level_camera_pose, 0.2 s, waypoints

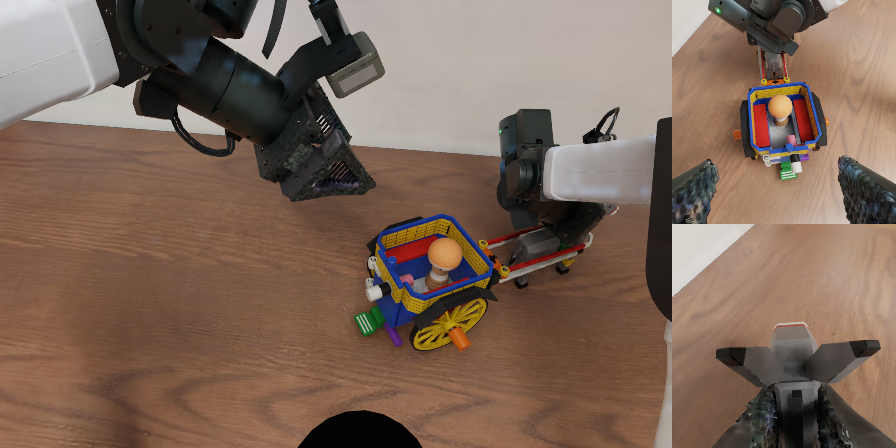R 390 455 478, 81 50 32, 37 -1 -93, 19. L 19 263 348, 75 64 19, 24 0 -97, 68. Camera 567, 2 71 70, 100 -3 0
R597614370581550532537499407019 L505566337575564519524500403068

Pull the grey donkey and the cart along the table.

R599613371581550531537499407005 L505566337575564520525501403069
